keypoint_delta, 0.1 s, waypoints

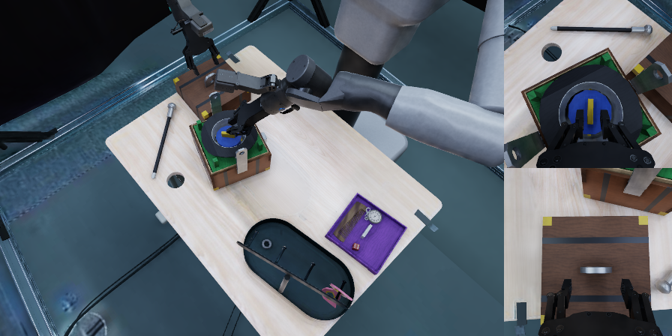R -133 760 713, 30 87 -40, -80 0 -61, 61. L -50 725 478, -64 77 6, 10 0 100, 21. Camera 879, 0 90 45, 100 0 0

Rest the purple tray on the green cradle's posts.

R501500500503500502495500498 L550482484501501502504503493
